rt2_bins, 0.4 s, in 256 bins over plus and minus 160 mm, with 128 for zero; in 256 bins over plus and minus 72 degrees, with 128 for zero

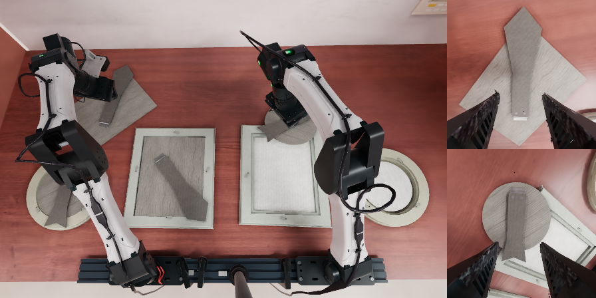R 421 -146 94, -2 -25 -97, -85 -51 15, 66. L 525 428 69, 30 -6 -95, -19 -98 0, 66. Camera 64 34 795, 34 1 -94, 0 -100 -2

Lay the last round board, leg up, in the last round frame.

0 130 121 128 128 128 124 71 128 128 128 128 128 128 71
